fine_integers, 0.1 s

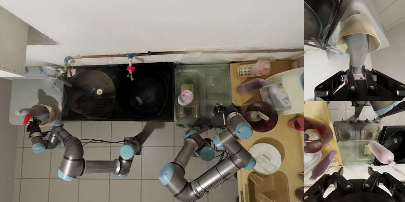R 368 -371 437, 48 0 -88, 0 100 -1, 88. L 239 1126 242, 69 60 -41, -67 75 -3, 35. Camera 299 3 1531, 8 9 -99, 1 -100 -9
36819,-37113,43657,-72,26376,-82,8758,23925,112622,24201,-7408,18831,4358,3462

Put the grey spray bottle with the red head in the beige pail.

36820,-37114,43655,-72,26376,-82,8760,24031,112719,23302,-7439,18859,4325,0
